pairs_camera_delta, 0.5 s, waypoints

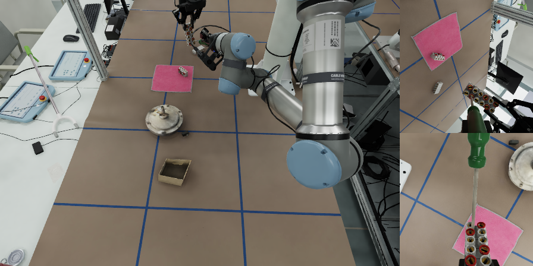R -54 -494 1113, -1 52 86, -90 36 -23, 36. L 25 -381 1003, -36 -37 86, -68 -53 -51, 23. Camera 1002, 0 -58 -81

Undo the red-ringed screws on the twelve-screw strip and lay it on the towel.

R: position x=+4 y=-8 z=+1 rotation rx=-1.1 ry=+0.3 rz=-0.2 grip=-36 | L: position x=-1 y=+0 z=+0 rotation rx=-22.7 ry=-22.9 rz=+53.1 grip=-23
